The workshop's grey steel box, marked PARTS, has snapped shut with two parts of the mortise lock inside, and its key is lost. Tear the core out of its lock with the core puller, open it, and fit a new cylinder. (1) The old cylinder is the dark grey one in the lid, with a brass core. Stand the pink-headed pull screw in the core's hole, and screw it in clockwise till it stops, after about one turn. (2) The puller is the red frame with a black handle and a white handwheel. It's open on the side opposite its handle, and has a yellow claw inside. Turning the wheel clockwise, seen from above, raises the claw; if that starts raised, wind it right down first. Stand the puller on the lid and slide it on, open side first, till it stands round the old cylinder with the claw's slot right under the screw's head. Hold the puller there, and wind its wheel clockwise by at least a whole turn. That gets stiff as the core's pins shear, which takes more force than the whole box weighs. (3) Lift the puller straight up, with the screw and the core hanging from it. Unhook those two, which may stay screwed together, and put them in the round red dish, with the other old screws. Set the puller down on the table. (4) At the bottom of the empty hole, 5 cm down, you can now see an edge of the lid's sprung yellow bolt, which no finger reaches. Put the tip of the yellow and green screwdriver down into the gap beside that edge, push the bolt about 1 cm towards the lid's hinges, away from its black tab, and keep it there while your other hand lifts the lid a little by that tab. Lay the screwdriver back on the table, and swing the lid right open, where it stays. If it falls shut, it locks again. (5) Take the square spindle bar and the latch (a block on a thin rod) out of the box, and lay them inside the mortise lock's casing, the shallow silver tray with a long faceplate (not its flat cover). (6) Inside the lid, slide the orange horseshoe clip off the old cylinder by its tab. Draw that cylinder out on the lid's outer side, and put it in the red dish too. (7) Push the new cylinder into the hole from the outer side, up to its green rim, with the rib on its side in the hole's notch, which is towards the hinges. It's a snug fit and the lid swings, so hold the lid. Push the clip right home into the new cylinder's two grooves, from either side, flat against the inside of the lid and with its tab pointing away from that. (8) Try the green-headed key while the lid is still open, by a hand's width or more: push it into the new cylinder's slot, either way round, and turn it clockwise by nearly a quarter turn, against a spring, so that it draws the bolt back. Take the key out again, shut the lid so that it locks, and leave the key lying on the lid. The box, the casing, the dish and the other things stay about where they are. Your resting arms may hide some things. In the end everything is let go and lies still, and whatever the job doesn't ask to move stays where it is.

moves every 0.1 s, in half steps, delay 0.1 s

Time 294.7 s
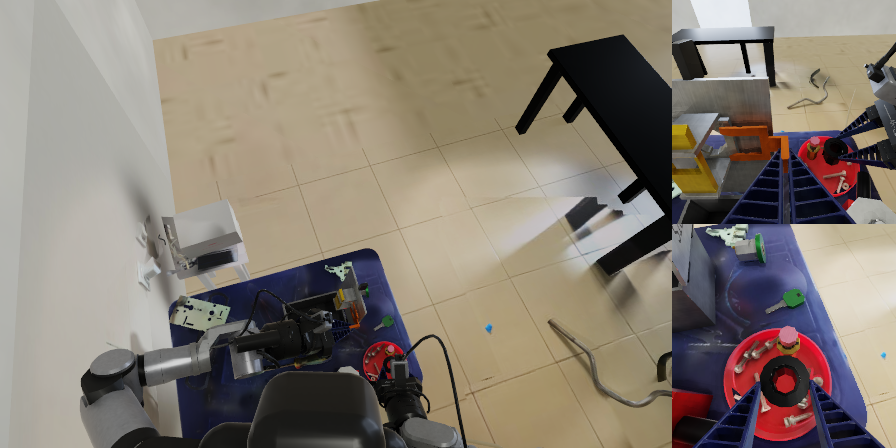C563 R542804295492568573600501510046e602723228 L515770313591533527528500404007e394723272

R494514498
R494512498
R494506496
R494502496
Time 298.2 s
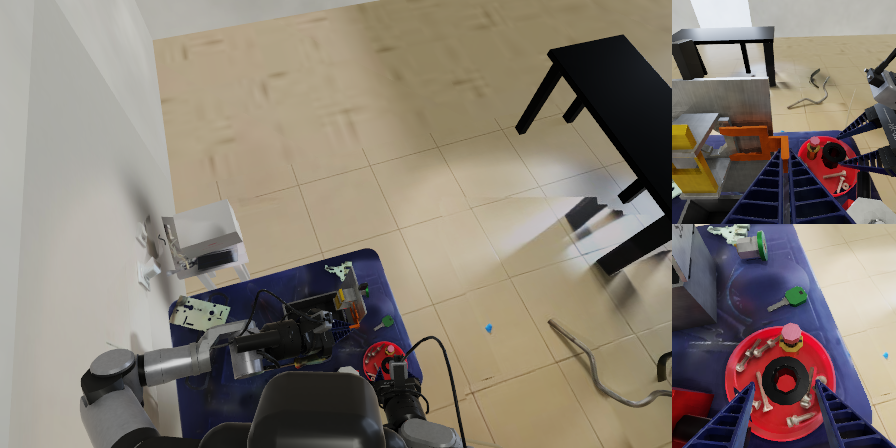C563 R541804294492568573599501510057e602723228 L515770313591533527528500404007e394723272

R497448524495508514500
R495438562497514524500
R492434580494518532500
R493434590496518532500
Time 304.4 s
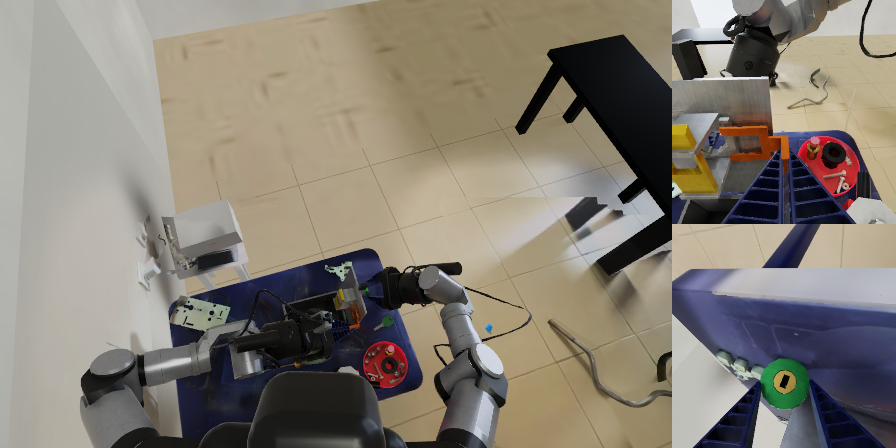C563 R528813353446580527511538408046e571726278 L515770313591533527528500404007e394723272

R500500500500500500460
R500500500500500500460
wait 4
R500482500
R500464500
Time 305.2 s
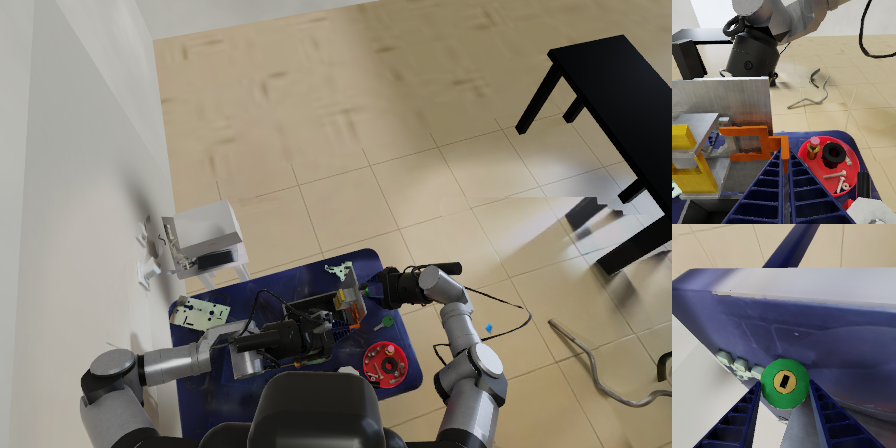C563 R529812353446580527511538408046e572725278 L515770313591533527528500404007e394723272

R498448494502496502490
R495442486502494506490
R498428470499488512490
R498412462497486518490
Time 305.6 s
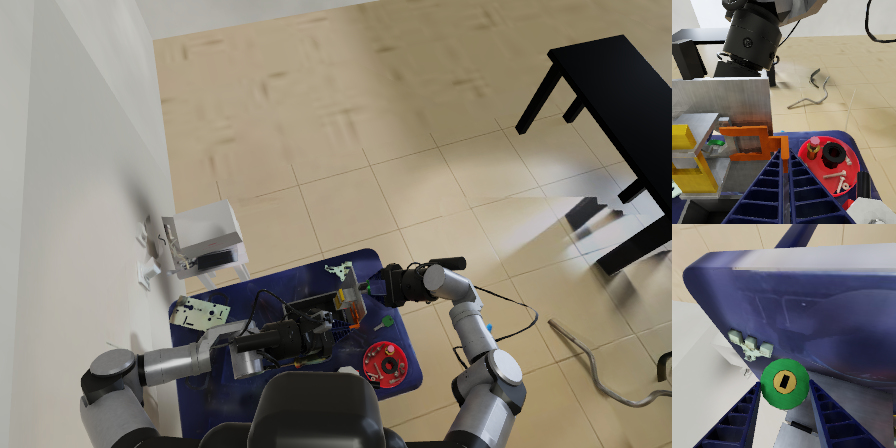C563 R529802351443578525512538408046e580723275 L515770313591533527528500404007e394723272

R500406460497486520490
R500406458497484520490
R500406458499484520490
R502404460499484520490
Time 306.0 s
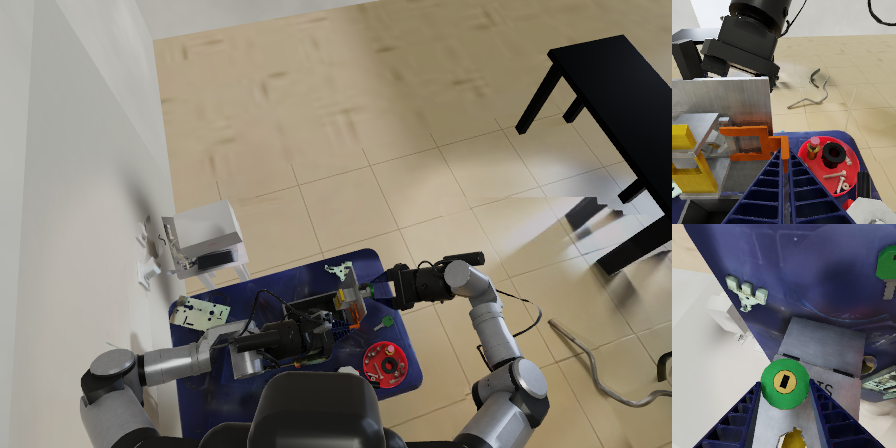C563 R529783342431570516516537409046e588719271 L515770313591533527528500404007e394723272

R499444474499490512490
R498482494
hold
hold
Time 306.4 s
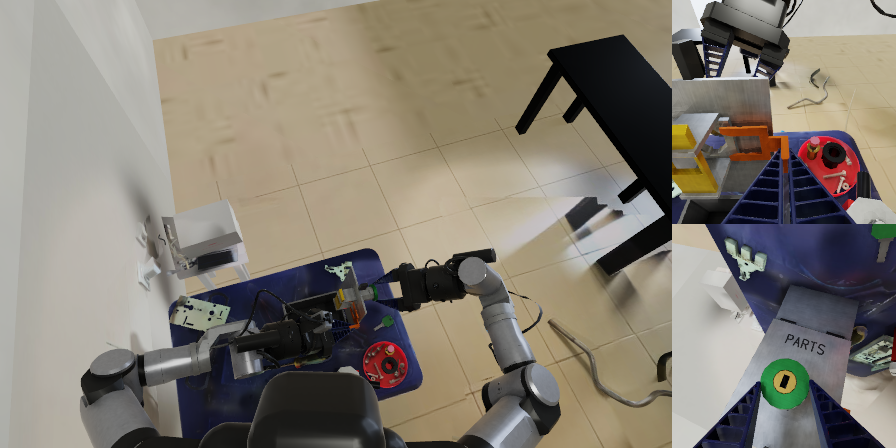C563 R529773338425565512519538410046e592717269 L515770313591533527528500404007e394723272

hold
R494500498
R488500495498502500490
R492500496
R492500494
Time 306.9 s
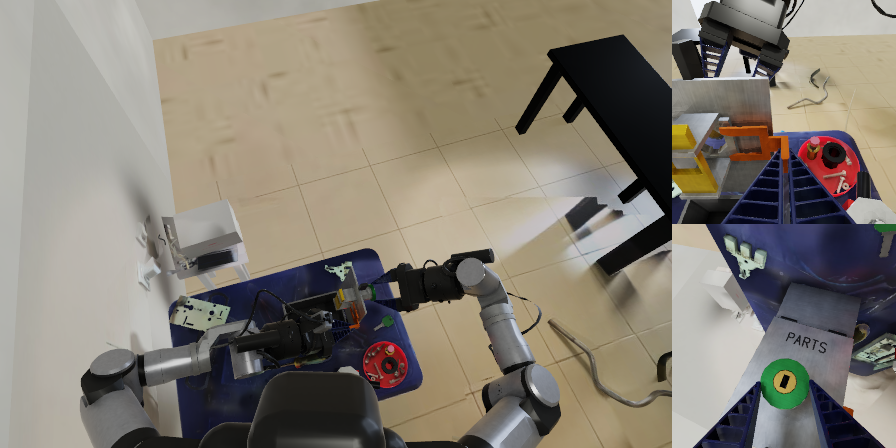C563 R528773338425565512518538409046e592717268 L515770313591533527528500404007e394723272

R492500494
R490500494
R490502496
R488500495
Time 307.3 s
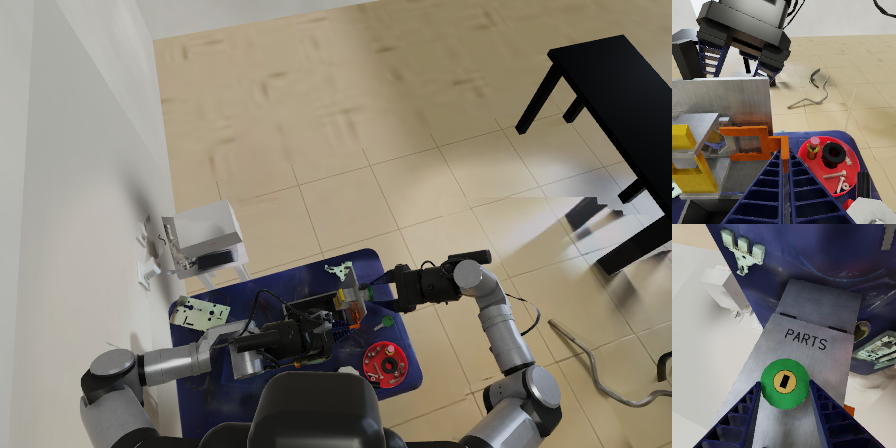C563 R526773337425565512518538409046e593717268 L515770313591533527528500404007e394723272

R488500495
R488500495
R488500495
R486498495
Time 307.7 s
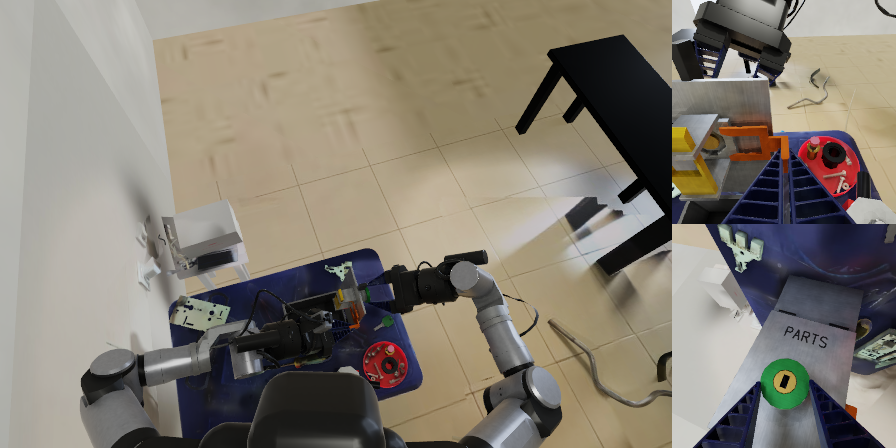C563 R524773336425565512518538409046e593717267 L515770313591533527528500404007e394723272

R484498495
R484498495
R486498495
R484498495
